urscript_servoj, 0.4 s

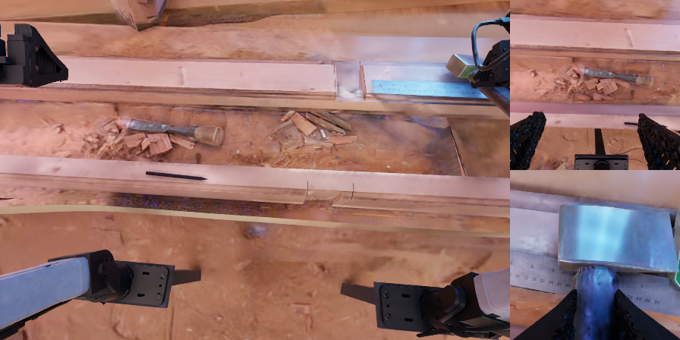R joints -14 109 98 -62 -6 -18, 420 -393 154, 31 3 -95, 9 -100 -1, 31. L joints 13 78 99 -85 7 10, 274 352 308, 46 -2 -89, 0 -100 2, 94. Camera 46 12 569, 36 7 -93, 8 -100 -4
servoj([-0.2358, 1.8955, 1.7084, -1.0816, -0.1055, -0.3187]) # right
rq_move(172) # right
servoj([0.2190, 1.3532, 1.7223, -1.4780, 0.1249, 0.1808]) # left
rq_move(0) # left

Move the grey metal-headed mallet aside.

servoj([-0.3891, 1.8548, 1.7820, -0.9982, -0.1394, -0.3481]) # right
rq_move(255) # right
